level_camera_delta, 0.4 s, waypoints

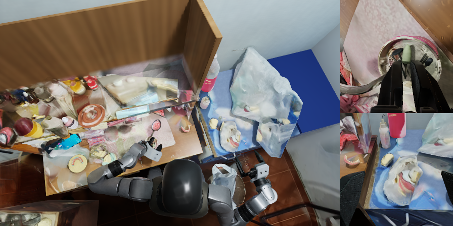R 339 897 93, -27 26 93, 96 2 28, 82. L -79 1029 160, 28 91 31, -47 41 -78, 8. Camera 1081, 1 95 30, 100 -1 0

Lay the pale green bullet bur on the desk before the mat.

R500500500 L500473501500500500492
